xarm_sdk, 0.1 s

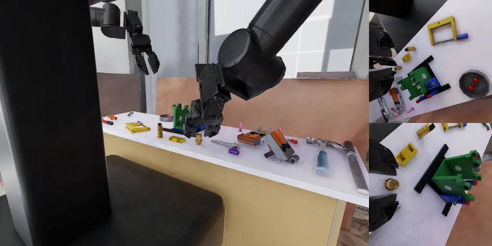R 162 -153 37, 56 47 -69, 64 -77 0, 35. L 236 134 245, -12 -50 -86, 85 -49 17, 20. Camera -368 -459 231, 80 55 -25, 57 -82 0
right.set_servo_cartesian([162.1, -152.9, 36.9, -179.9, -46.5, 39.8])
right.set_gripper_position(357)
left.set_servo_cartesian([236.0, 134.2, 244.7, 168.7, 29.3, 54.5])
left.set_gripper_position(208)

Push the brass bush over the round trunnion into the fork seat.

right.set_servo_cartesian([162.5, -152.2, 31.9, -179.9, -46.1, 40.0])
right.set_gripper_position(360)
left.set_servo_cartesian([236.0, 134.4, 244.8, 168.7, 29.3, 54.4])
left.set_gripper_position(213)
